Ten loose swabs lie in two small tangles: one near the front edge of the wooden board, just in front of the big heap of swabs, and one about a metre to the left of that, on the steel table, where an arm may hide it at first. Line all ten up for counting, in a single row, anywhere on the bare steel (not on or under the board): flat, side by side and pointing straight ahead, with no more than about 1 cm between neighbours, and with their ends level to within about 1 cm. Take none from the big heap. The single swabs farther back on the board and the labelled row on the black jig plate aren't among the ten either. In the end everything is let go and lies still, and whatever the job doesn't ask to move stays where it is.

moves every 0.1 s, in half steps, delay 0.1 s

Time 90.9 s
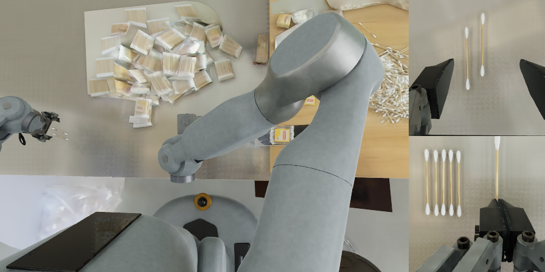C574 R467711300501594534600500497003e534584292 L327710312467593513537500593061e318601229

R485510496 L492514499
R489510493 L494510499
R493508495 L496506499
R497506492
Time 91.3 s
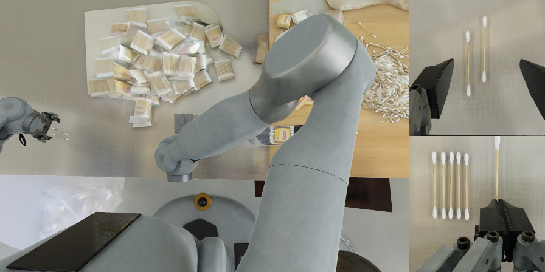C574 R465712300501594535600500497003e532584293 L326712312467593513537500593061e318601229

R499504492
R497504492
R497504492
R497504494
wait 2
